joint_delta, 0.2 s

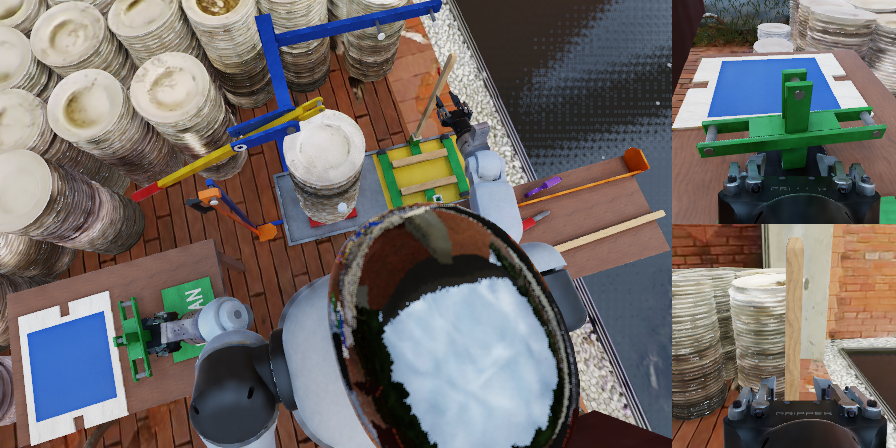R joints -62 69 41 72 18 2 -14, 586 -448 446, 96 -3 -28, -3 -100 1, 42. L joints 107 -77 -41 -129 -53 -5 -80, 123 524 508, 8 81 -58, 99 -10 0, 58. Camera 50 58 1474, 22 -6 -97, -28 -96 0

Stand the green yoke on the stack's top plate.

R477504508524505503502499 L462497493523500505477501
